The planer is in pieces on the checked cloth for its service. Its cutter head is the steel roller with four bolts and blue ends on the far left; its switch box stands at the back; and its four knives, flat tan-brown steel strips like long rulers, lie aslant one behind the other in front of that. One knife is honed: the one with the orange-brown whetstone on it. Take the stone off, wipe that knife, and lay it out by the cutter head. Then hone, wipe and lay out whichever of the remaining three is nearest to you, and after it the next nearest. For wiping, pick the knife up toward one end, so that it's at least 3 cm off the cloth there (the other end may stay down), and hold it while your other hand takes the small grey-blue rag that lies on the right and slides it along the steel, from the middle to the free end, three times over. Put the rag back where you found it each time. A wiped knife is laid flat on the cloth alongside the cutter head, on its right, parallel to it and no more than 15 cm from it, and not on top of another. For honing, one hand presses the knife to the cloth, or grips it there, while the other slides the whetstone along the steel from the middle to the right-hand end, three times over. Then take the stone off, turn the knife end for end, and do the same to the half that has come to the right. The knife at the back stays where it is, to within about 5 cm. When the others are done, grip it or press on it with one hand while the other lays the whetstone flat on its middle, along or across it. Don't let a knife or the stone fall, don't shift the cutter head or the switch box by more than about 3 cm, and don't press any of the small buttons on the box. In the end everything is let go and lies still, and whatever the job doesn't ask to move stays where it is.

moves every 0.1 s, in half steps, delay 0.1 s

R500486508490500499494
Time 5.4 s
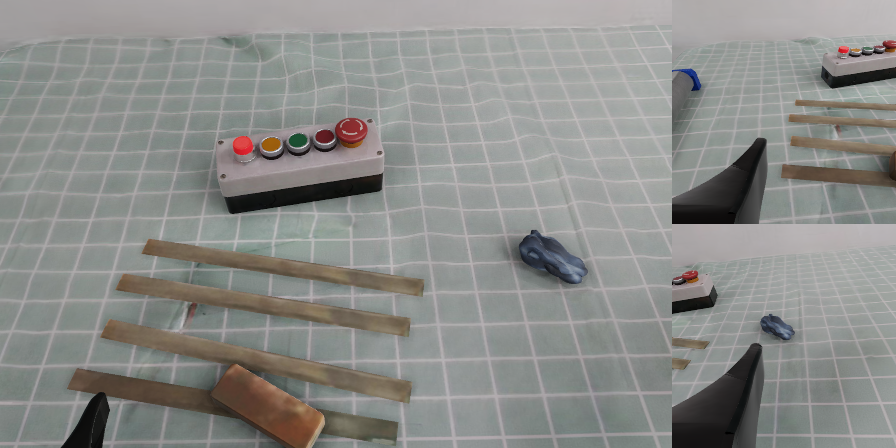C553 R570595288487528595598515509100 L439596285505534594600503493100

R499470516480500495494
R498454534469498492488
R497448550463498489488
R483456558462492488488
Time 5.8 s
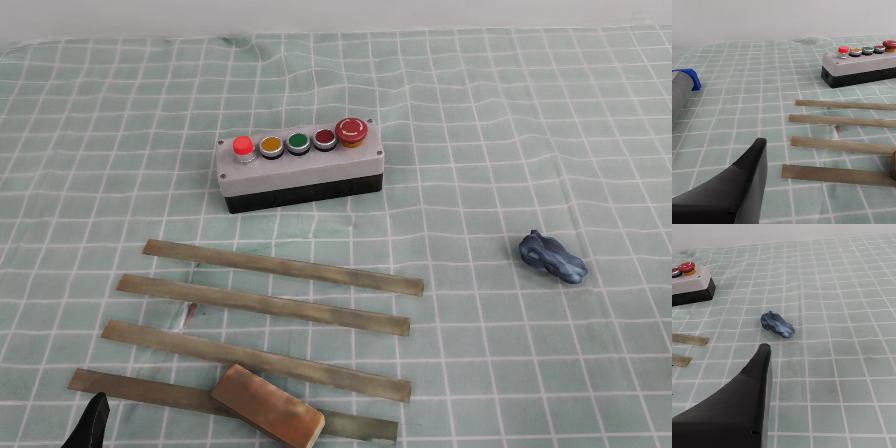C553 R570590292487539591599514508087 L439596285505534594600503493100

R469466561463484489488
R450480555467476488488
R439488547471472489488
R430496538477470489493
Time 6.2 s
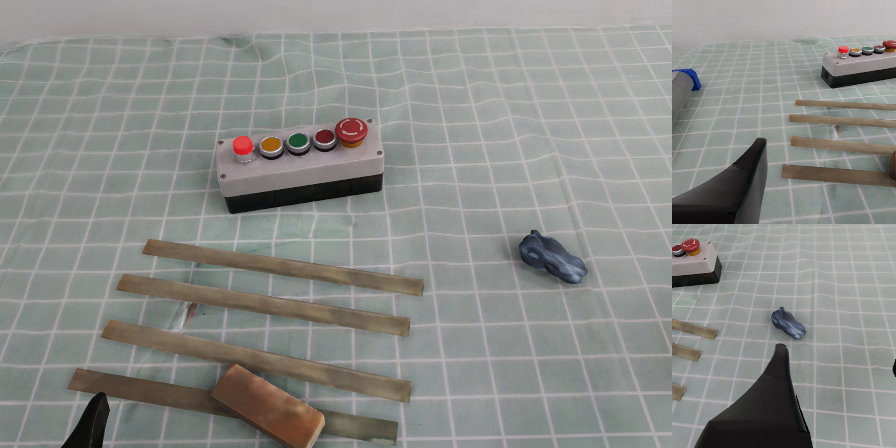C553 R564584301481558580598511515069 L439596285505534594600503493100

R427498533479470491500
R423502529481470490500
R423504526483470489500
R420508520484470488500
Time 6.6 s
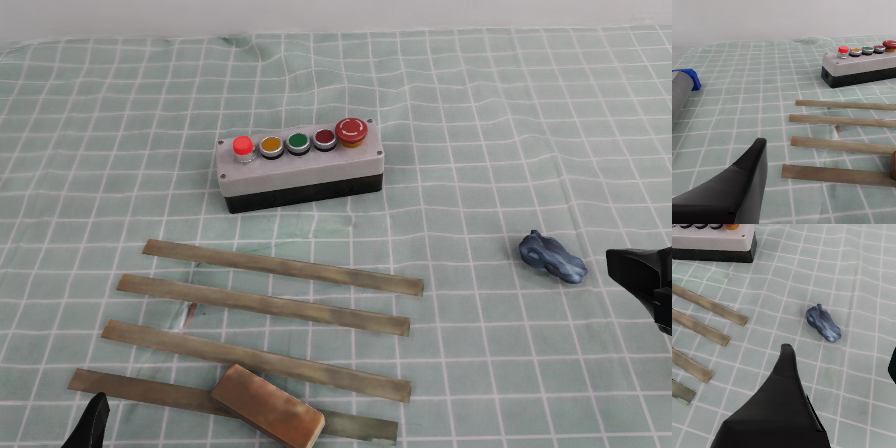C553 R551584306471568568595510530064 L439596285505534594600503493100

R420510517484470488500
R421512513486472486500
R421516510487472488500
R421516505488472486500
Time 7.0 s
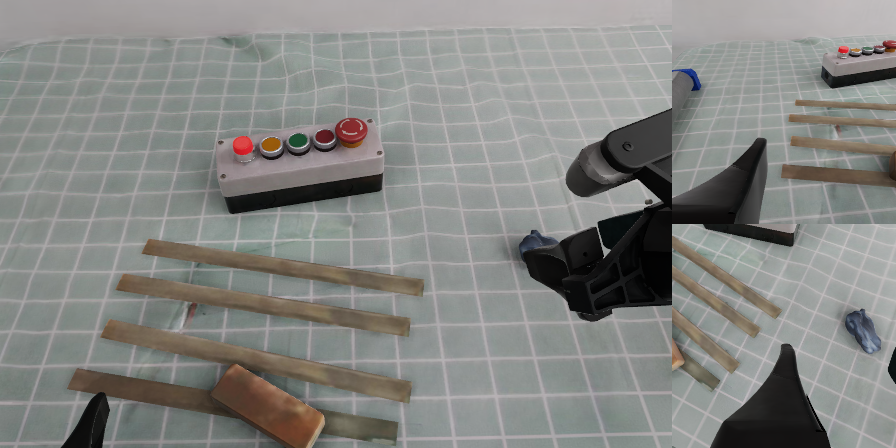C553 R537586309465576555589508545064 L439596285505534594600503493100

R419518503488474486500
R419522497488474486500
R421524493490474487500
R423526490491474486500
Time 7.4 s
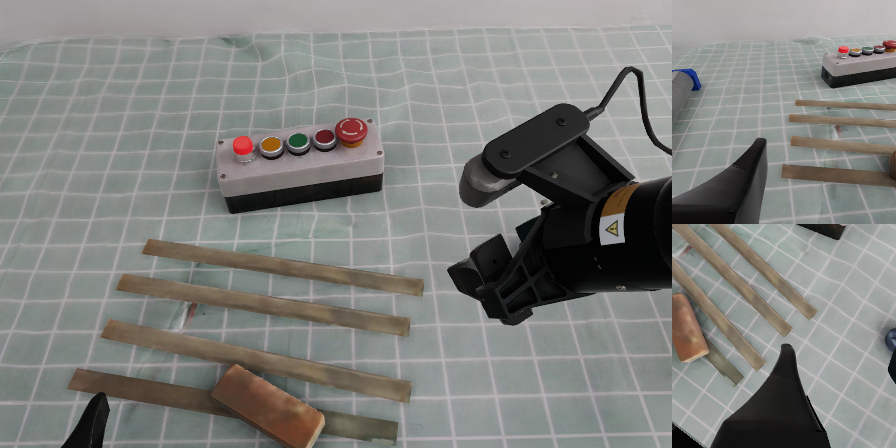C553 R524590309463582544581506558064 L439596285505534594600503493100

R423526488491476486500
R425528483494476486500
R425530480494476486500
R427532478494476486500
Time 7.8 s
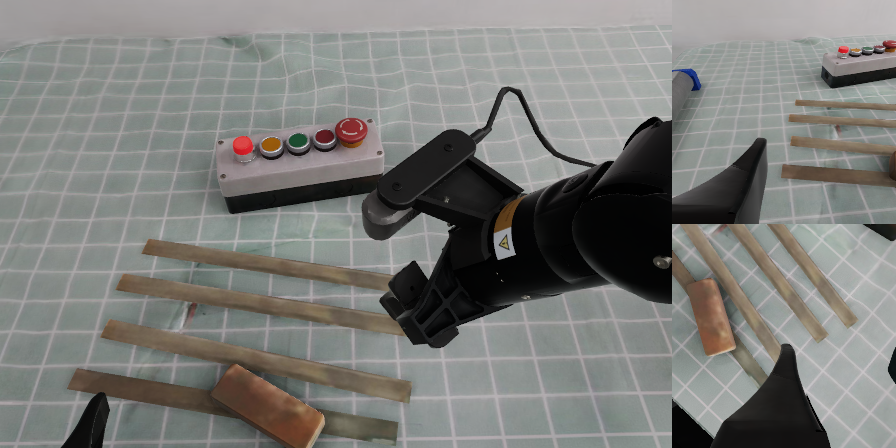C553 R510595306463586534573504568064 L439596285505534594600503493100

R430532475494478486500
R431534470494478486500
R433534469494478486500
R436536466497478486500
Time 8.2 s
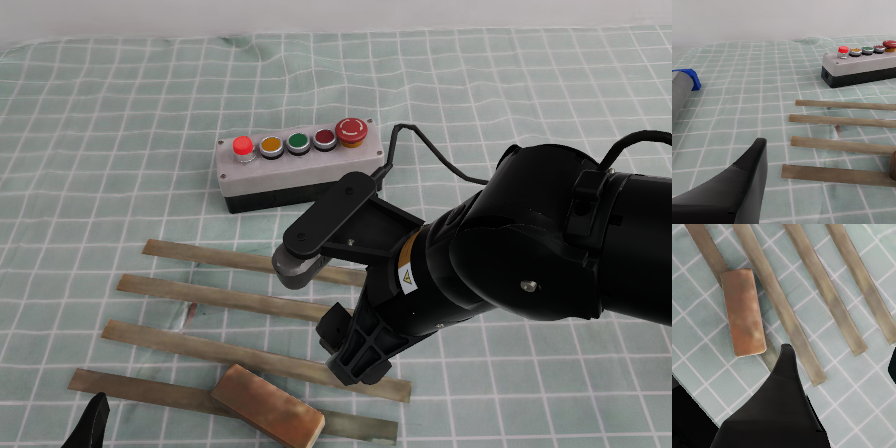C553 R498600301465590526564503577064 L439596285505534594600503493100

R440536465497480486500
R460524475498486490500
R467522479498488490500
R471520481500490492500
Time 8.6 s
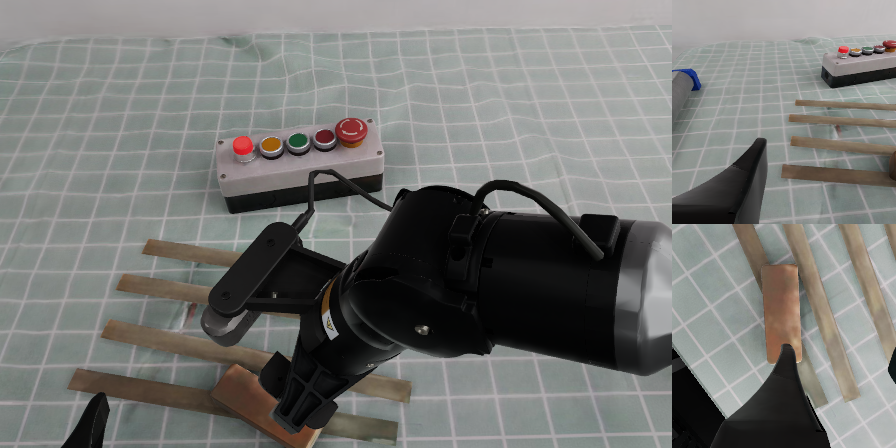C553 R489606295468593520555501583064 L439596285505534594600503493100

R470520479500488492500
R476518482498490493500
R484512490500494494500
R489508492501494496500
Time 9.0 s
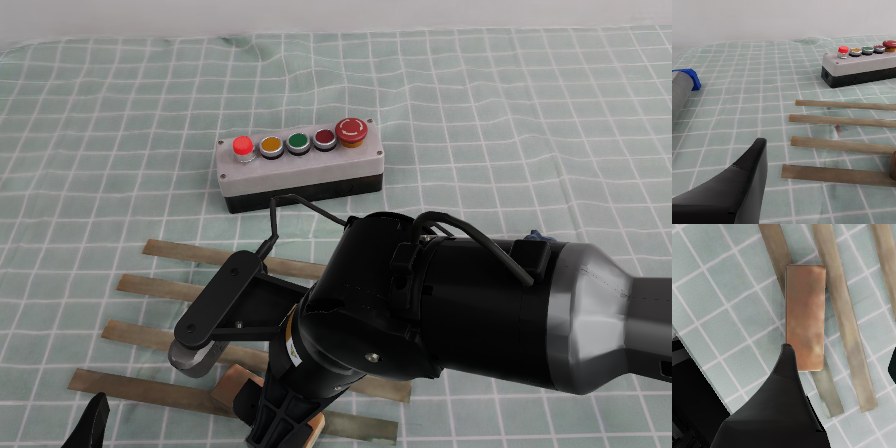C553 R485609292470594517551501586064 L439596285505534594600503493100

R487508490500494497500
R487508490501494496500
R487510490500494494500
R487510490500494494500
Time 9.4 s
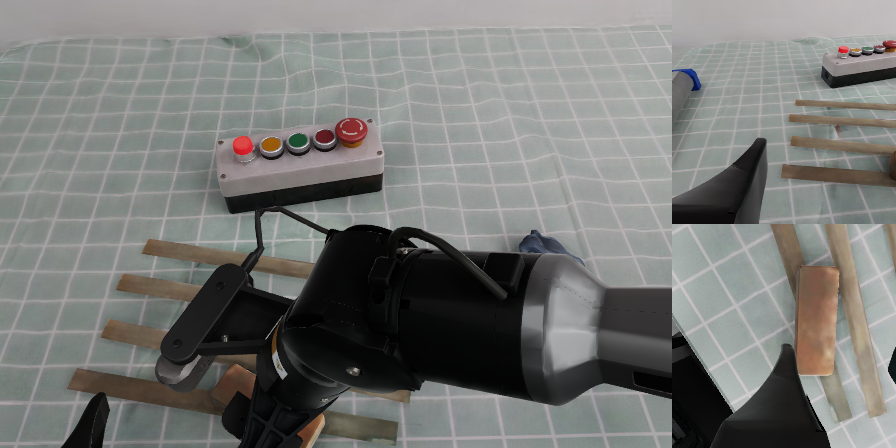C553 R483610290471594516549500587064 L439596285505534594600503493100

R489510492500496494500
R494506494
R497504497
hold
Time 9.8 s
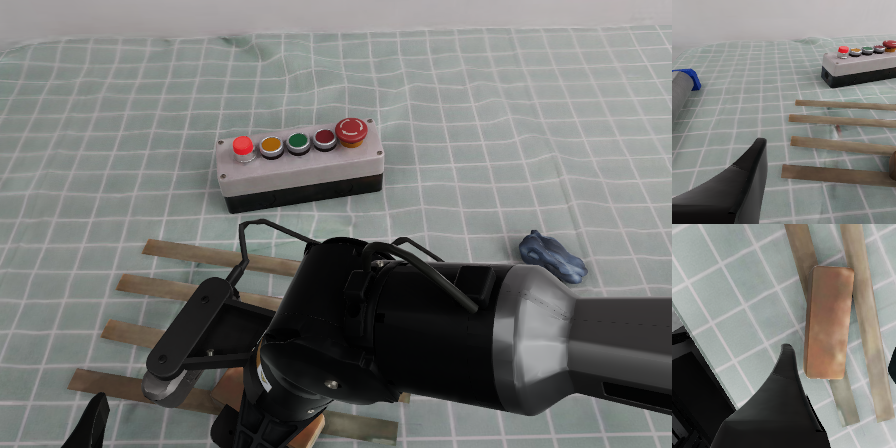C553 R481611289472595515547500588064 L439596285505534594600503493100

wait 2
R493518510501502499500
R488536519501506499500
R483552520500506500500
R479556524503506503500
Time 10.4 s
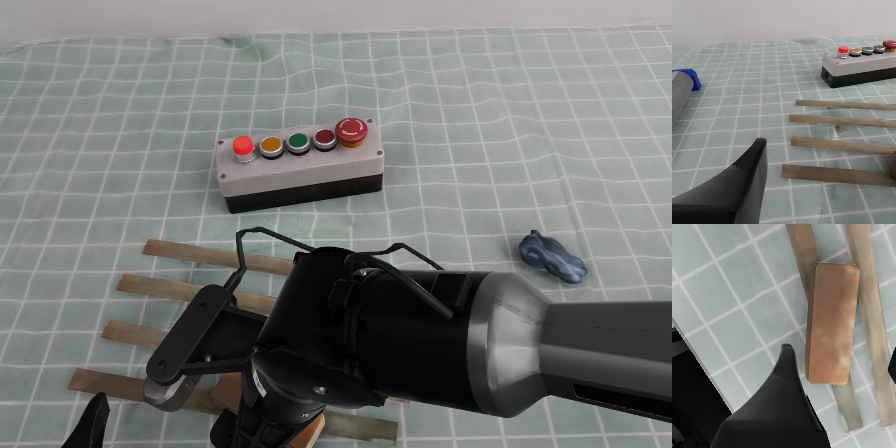C553 R480615289474596515548499588064 L439596285505534594600503493100

R479552522503504506500
R482550519503504506500
R492534514
R497520511
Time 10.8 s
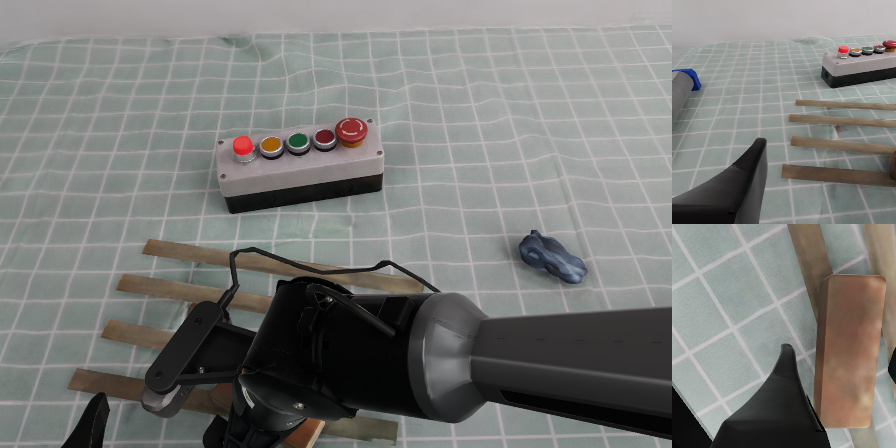C553 R477624291473595516549499587064 L439596285505534594600503493100

R500508508
R502504507
R502504507501500501494
R502504507500500500494
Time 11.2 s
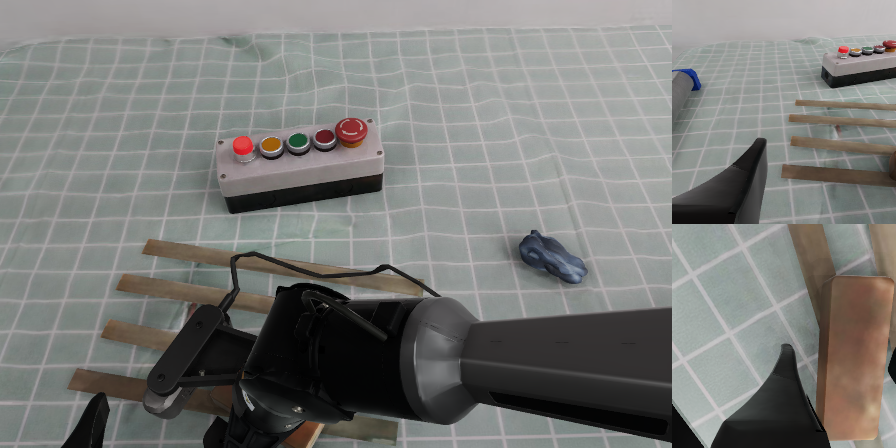C553 R477625291473595516550499587063 L439596285505534594600503493100

R503504506500500500488
R503502503500500500488
R500500500500500500488
R500500500500500500488
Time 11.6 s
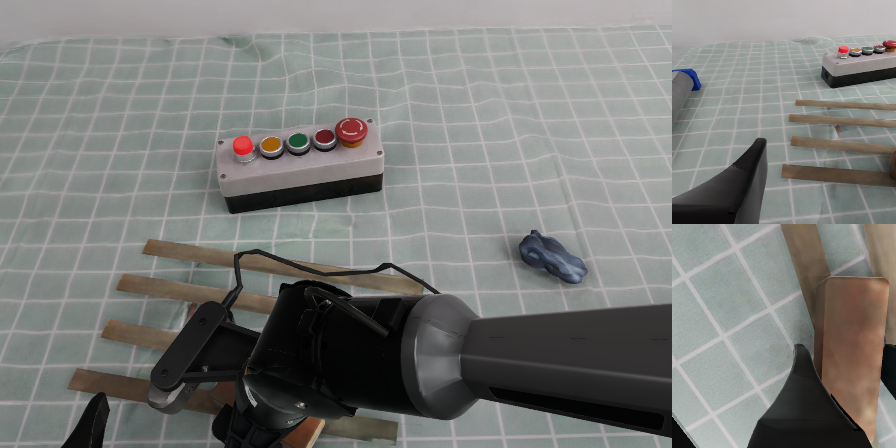C553 R477625292473595516550499586047 L439596285505534594600503493100

R500500500500500500488
R499500499500500500488
R500500500500500500488
R500500500500500500494
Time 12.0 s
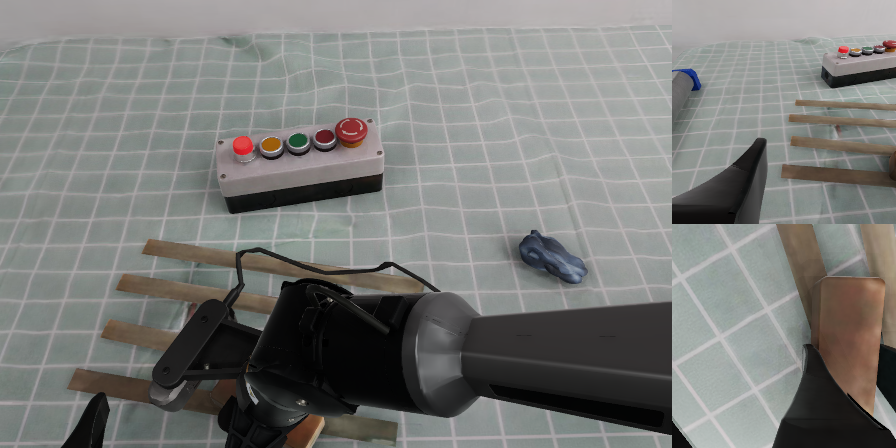C553 R477625293473595517551499586038 L439596285505534594600503493100

R500500500500500500494
R500478500500500500494 L500502500493498493460
R500456500500500500504 L500504503486494486460
R517442502 L502506504477490475460
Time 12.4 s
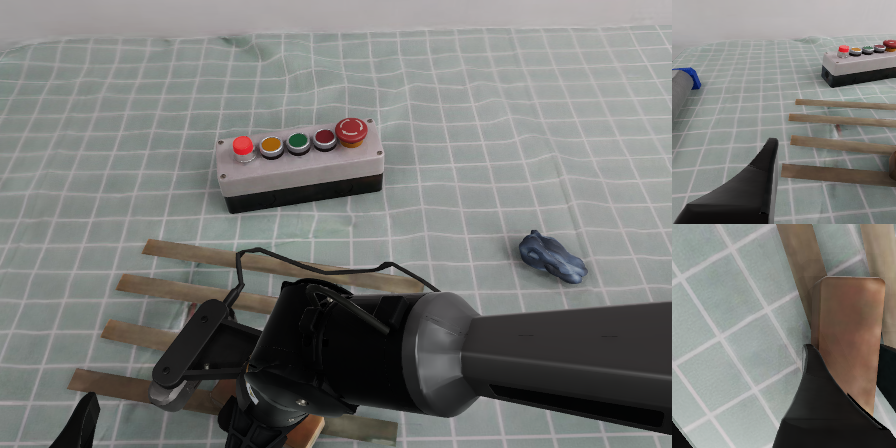C553 R478625293474595516551499586038 L439596285505535593600502494076

R531428505 L500504506471486470475
R548440507502498504500 L502504507468482464488
R568466510 L502506507465480461500
R578486508499496501500 L503506508467478463500
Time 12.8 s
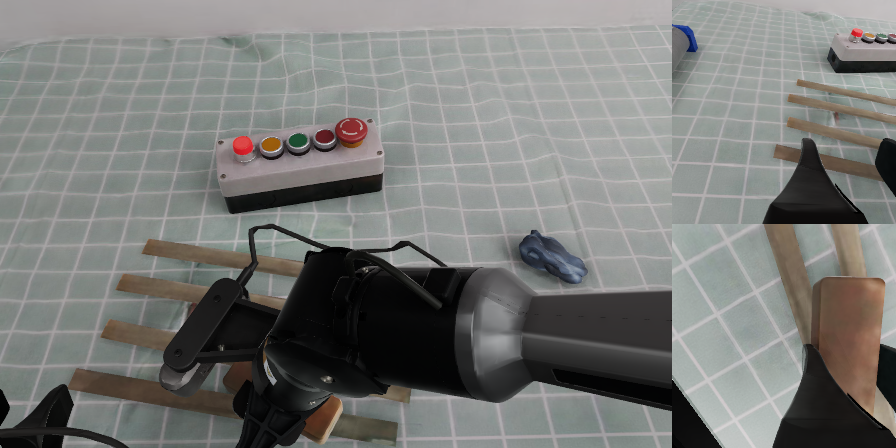C553 R483618293474595517549498587038 L439598286504549587599488502042

R577490510 L503506508467478463500
R570486511502496507500 L503508511467476465500
R568484513503498508500 L503510511465474467500
R568484513503498508500 L505510513465472467500
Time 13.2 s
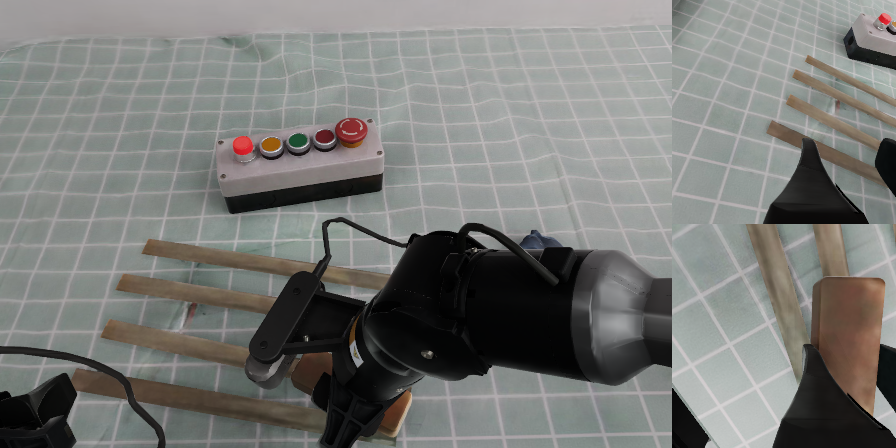C553 R498619295476596515548498588038 L439600287504564577594471519042

R568486513502498507500 L503512511465472470500
R568486513502496507500 L502514513466470475500
R568488513502496507500 L502514513466470475500
R568488513503496508500 L500516514466468478500
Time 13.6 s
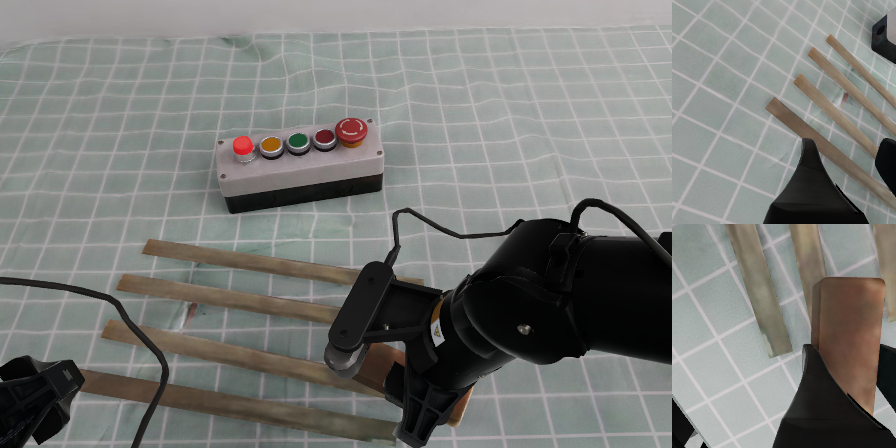C553 R512619296475596514547499589038 L439602289504577563583462540042

R570488514504496507500 L500516514466470481500
R570488514503496506500 L502518513466466481500
R570490514503498506500 L502520513464466482500
R571490513503498506500 L502522513466464484500
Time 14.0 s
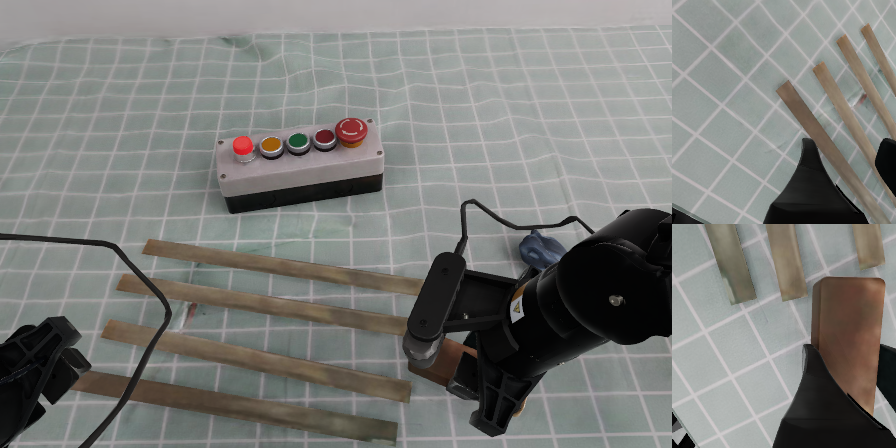C553 R525619298473595513545500589038 L439605291504588548569463562042

R572492508502496504500 L502524513466464487500
R572492508502496504500 L499526513466464489500
R572494506500496503500 L499526513464464491500
R568494504499496504500 L500526511466466492500
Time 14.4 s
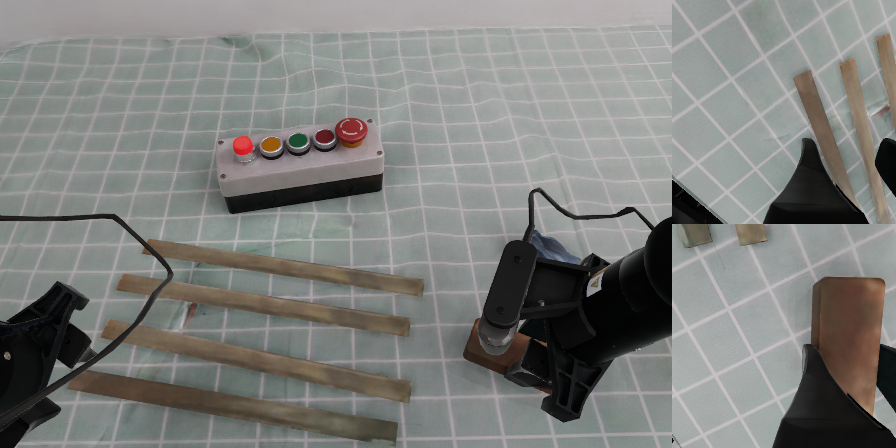C553 R538619301472595514544499590038 L439609294503595531552472581042

R558494503499496504500 L500524508470468494500
R545494502499496504500 L500520506476474496500
R535492501 L499518504479476499500
R528492497 L500516503480480500500
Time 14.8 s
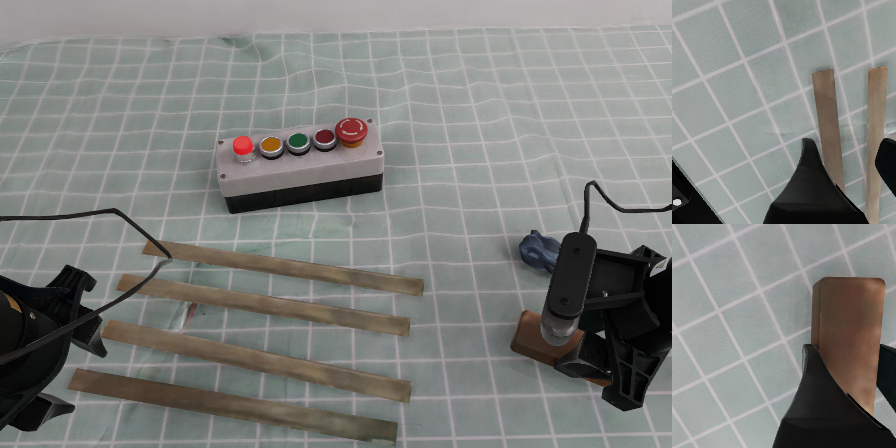C553 R548619303472595515543499590038 L439613295502599516536484592042

R523492497 L501514501483482500500
R517492497499498504500 L501512501486486500500
R513492498 L501510501486488500500
R506492497 L501508501489492500500
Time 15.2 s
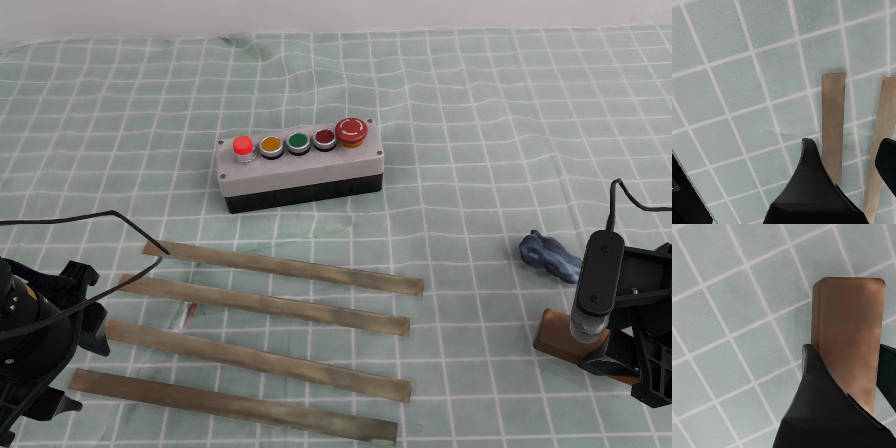C553 R553619303472595514542499591038 L439615296501600509526491596042

R500492497 L500510500487490502500
R496492496 L500514500484486502500
R494492494 L500514500484484502500
R494492494 L500508500489490500500
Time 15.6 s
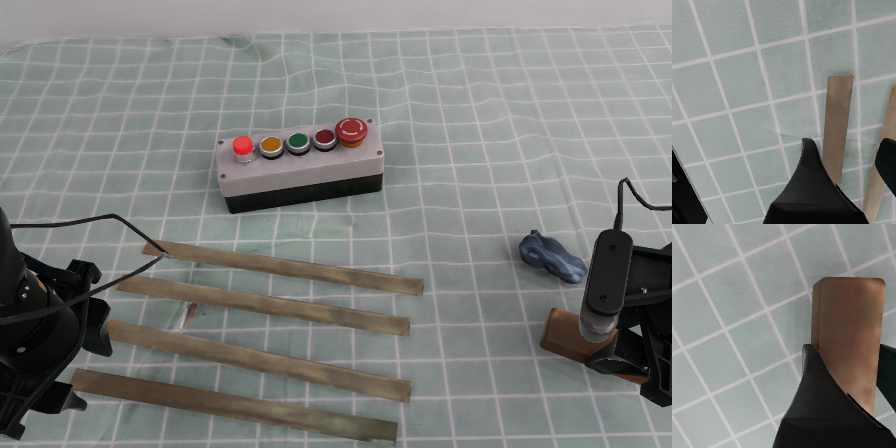C553 R554619304472595514542499591038 L439617297500600503520497598042

R494492494 L501504499493496502500
R494492497
R496494499
R499496501
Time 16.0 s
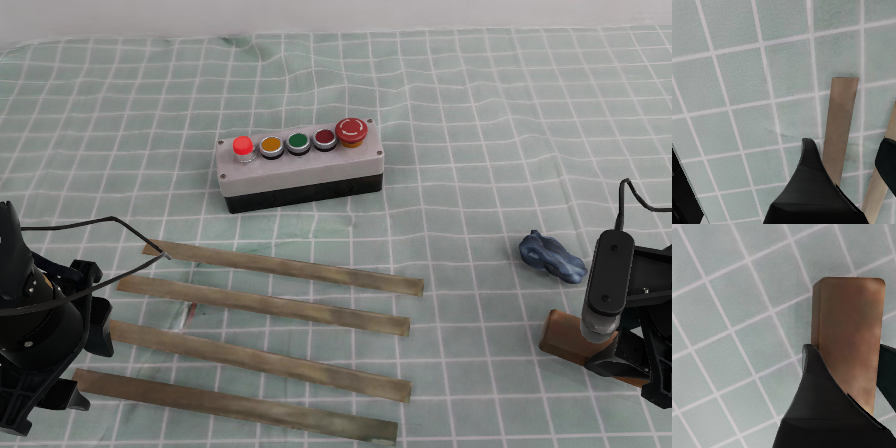C553 R554619303470595513542501591038 L439618297500600500517500599042

hold
hold
hold
hold
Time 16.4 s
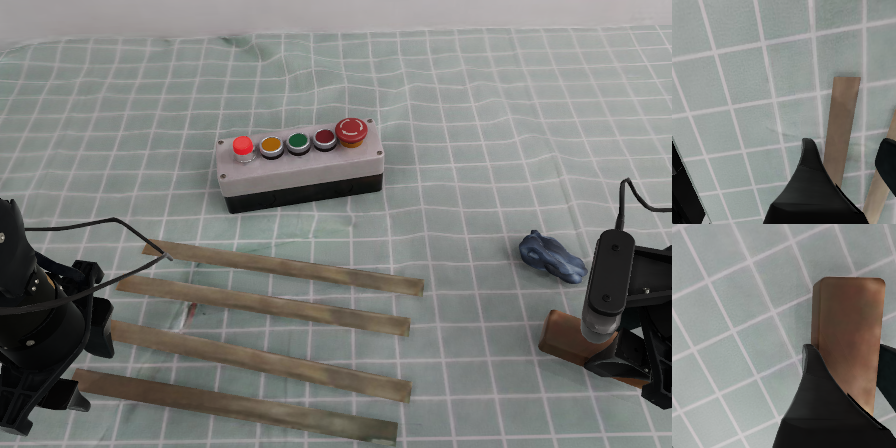C553 R554619303470594513542501591038 L439618297500600499517501599042

hold
hold
R499514501 L500516506
R497530503 L502532513
R497546500 L502546516
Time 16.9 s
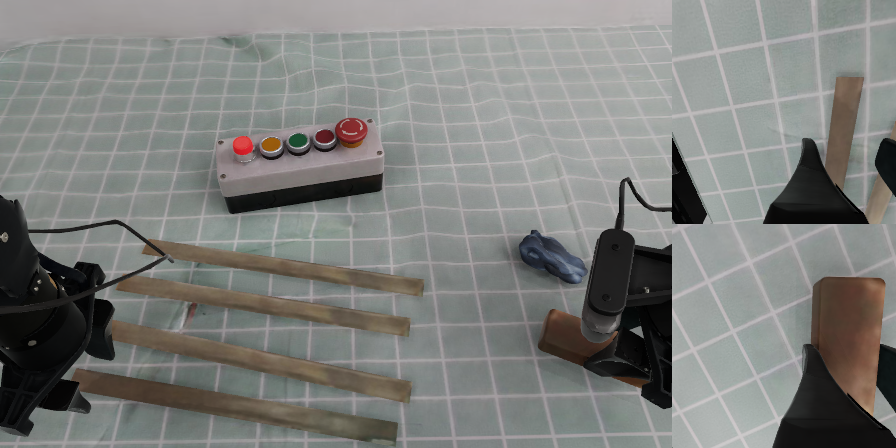C553 R553619303469594513542501591038 L439619297500600497517503599042

R499556499 L500552514
R499542499 L499550507
R500526500 L497548500
R501516499 L499532499
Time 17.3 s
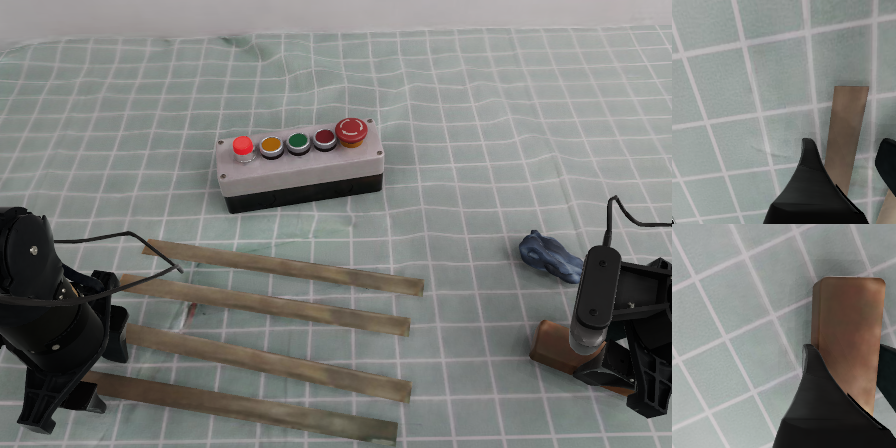C553 R553624303469594513542501591038 L439627299500600497517503599042

R501512496 L497518497
R501512496 L497512497
R501512496 L498512496
R501510496499500499524 L498512496501500499460
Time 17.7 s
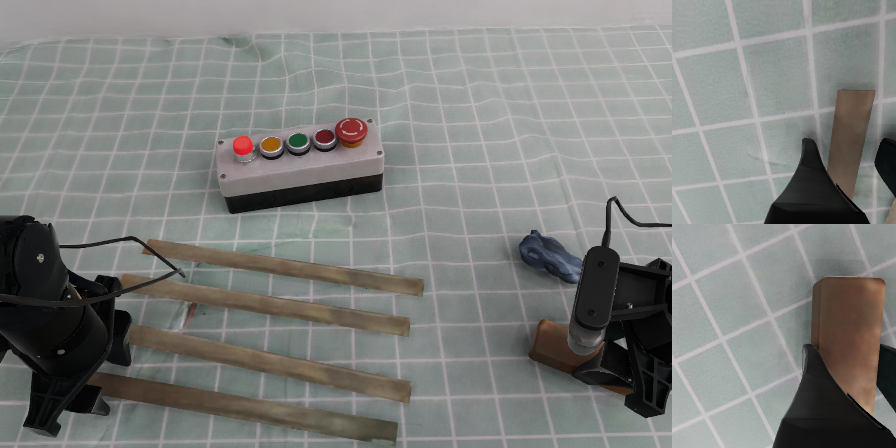C553 R553625303469594514542501591038 L439628299500600498517502599042

R500506497500500500524 L498512496501500499460
R500504497500498500514 L500512492499500499474
R500504494 L500510489497498500479
R500504497 L498508490497498500479
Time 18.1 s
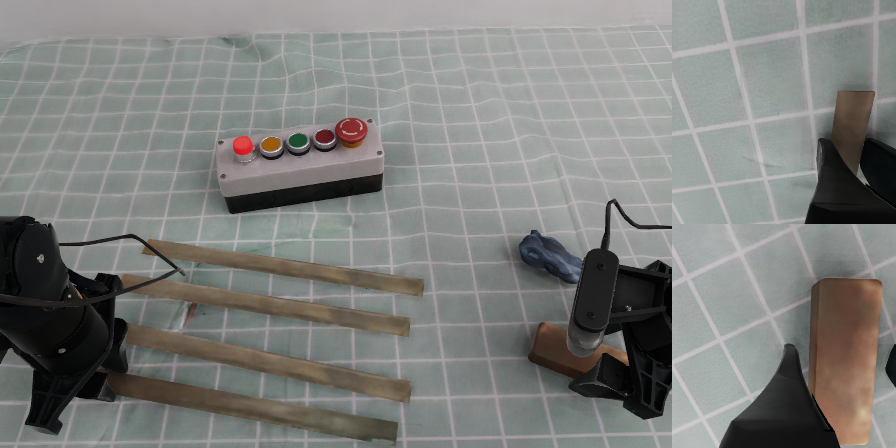C553 R553626303469594514542500591061 L439628300500600499517501599021

R500502497 L500508492499500499479
R500478500 L498510490
R500452500 L498510490
R499434516500504500500 L500508492
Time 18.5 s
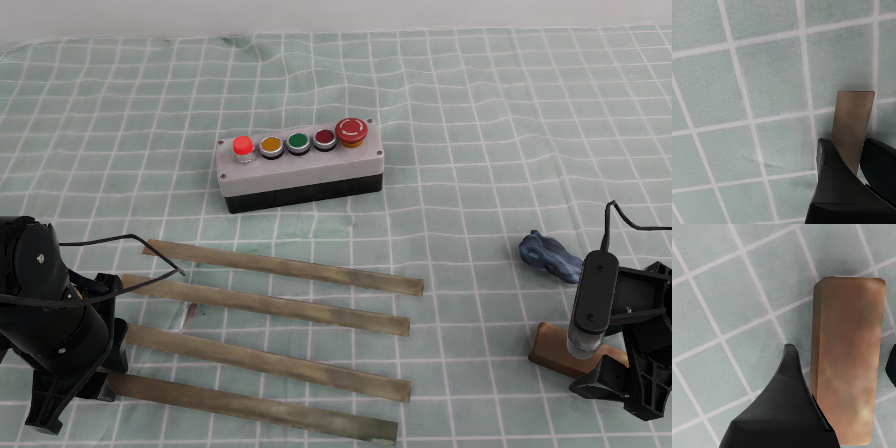C553 R553625303469594514542500591061 L439628300500600499517501599021

R501426528499508499500 L498508490
R501444551499514499500 L498510490
R503464566500520497500 L498510490
R502482549500514497500 L498508490
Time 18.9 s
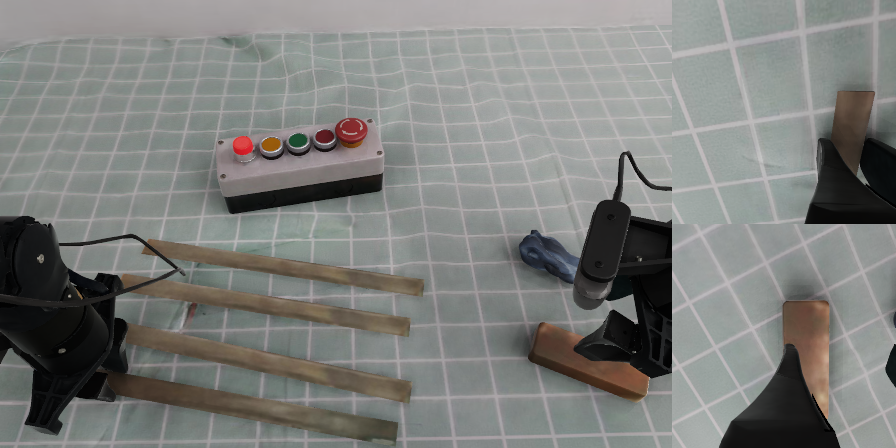C553 R553616310470594516547500588061 L439628300500600499517501599021

R504490545499514499500 L498508490
R504492545499512499500 L498510490
R504492548499512499500 L498510490
R505492538499510499500 L498508490
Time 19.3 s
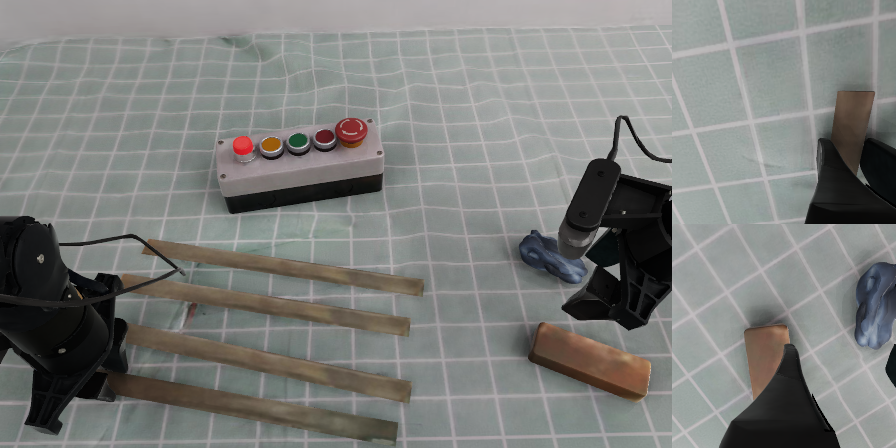C553 R553614318471594519555500584061 L439628300500600499517501599021

R505492530499508499500 L498508490
R505492524499508499500 L498510490
R503492523499508499500 L498510490
R505494521499506499500 L498508490
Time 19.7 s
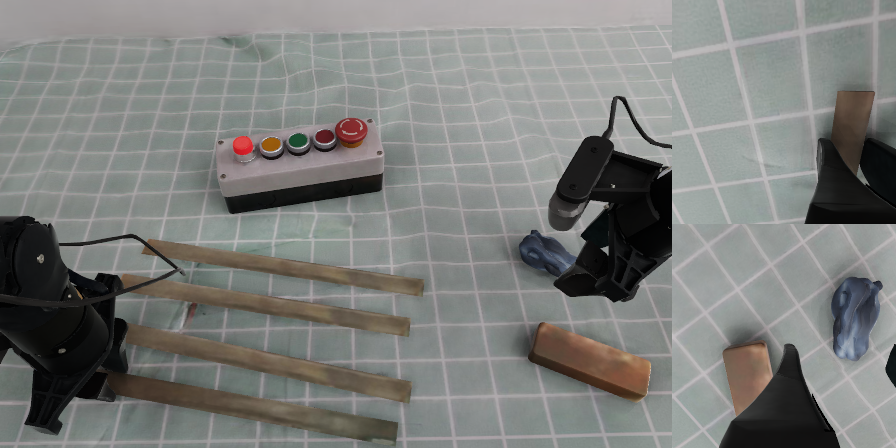C553 R553614323472594520559500581061 L439628300500600499517501599021

R506494520500506497500 L498508490
R505494518 L498510490
R505492518500504497500 L498510490
R503492514 L498508490
